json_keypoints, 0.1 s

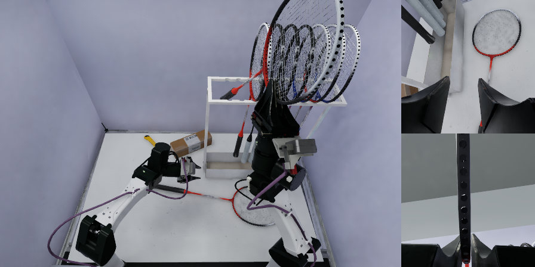R 276 -162 798, 38 -5 92, 13 -98 -11, 7. L 350 -3 271, 11 -96 -26, -94 -2 -34, 38. Camera -124 -2 1129, 62 0 -78, 2 -100 2
{"right": {"points": [229.5, -155.3, 687.7, 273.8, -148.4, 799.9, 277.3, -175.1, 796.9]}, "left": {"points": [336.1, 112.2, 301.8, 322.1, -3.6, 261.2, 377.2, -2.3, 280.9]}}

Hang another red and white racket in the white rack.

{"right": {"points": [254.5, -142.8, 667.8, 306.3, -139.1, 776.4, 308.3, -158.9, 774.3]}, "left": {"points": [344.0, 105.6, 278.9, 328.1, -6.0, 228.7, 382.9, -6.9, 246.3]}}
